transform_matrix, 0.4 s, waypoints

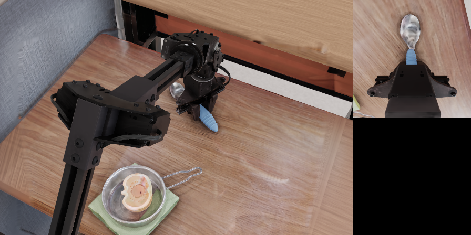R 442 14 17, -1 -1 -100, 88 -48 0, 22. Camera 18 -152 607, 53 27 -81, 45 -89 0
matrix: 0.477 0.879 -0.005 0.442 0.879 -0.477 -0.005 0.014 -0.007 -0.002 -1.000 0.017; gripper: 0.022

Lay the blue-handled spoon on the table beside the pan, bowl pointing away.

matrix: 0.476 0.880 -0.003 0.443 0.880 -0.476 0.001 0.012 -0.001 -0.003 -1.000 0.042; gripper: 0.000
